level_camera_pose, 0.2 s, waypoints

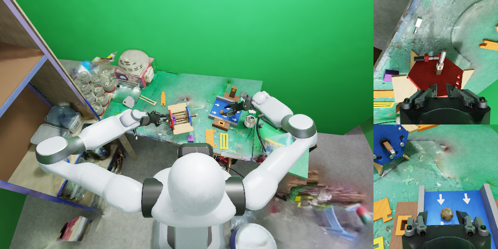R 257 1183 746, -57 78 26, 41 -1 91, 59. L -117 1094 639, 52 72 46, -43 -25 87, 19. Camera 1247, 1 88 48, 100 -1 0
R564796437443578526541499591059 L471774410552572546457475587019

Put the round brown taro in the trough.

R566796437443578527542499591059 L471774410552572546457475587020
